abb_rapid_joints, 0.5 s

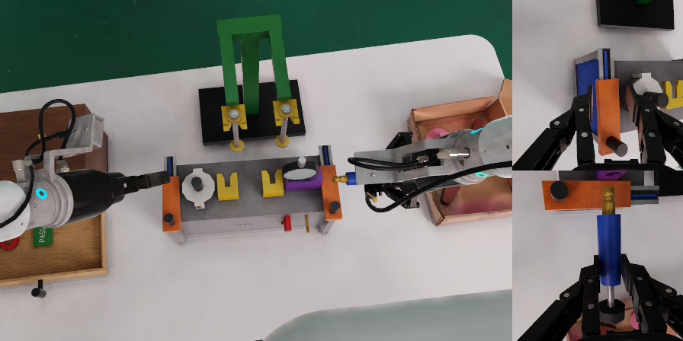R joints 121 -54 -108 66 -75 -56 25, 517 -203 176, 23 22 -95, 97 -1 24, 23. L joints -116 45 109 -71 68 38 -107, 543 179 177, 38 -40 -83, -5 -91 42, 36. Camera 253 27 980, 34 -3 -94, -8 -100 0
T_ROB_R: MoveAbsJ [121.1,-54.0,-108.3,65.6,-74.9,-55.6,24.8], vmax, fine, tool0;
T_ROB_R: g_MoveTo 23.1;
T_ROB_L: MoveAbsJ [-116.0,44.6,109.0,-71.2,68.3,38.5,-107.1], vmax, fine, tool0;
T_ROB_L: g_MoveTo 36.4;

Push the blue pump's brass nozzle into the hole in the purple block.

T_ROB_R: MoveAbsJ [119.8,-59.1,-109.9,63.0,-77.6,-54.0,28.3], vmax, fine, tool0;
T_ROB_R: g_MoveTo 0.0;
T_ROB_L: MoveAbsJ [-127.9,66.2,126.9,-74.2,87.5,40.6,-145.1], vmax, fine, tool0;
T_ROB_L: g_MoveTo 35.7;
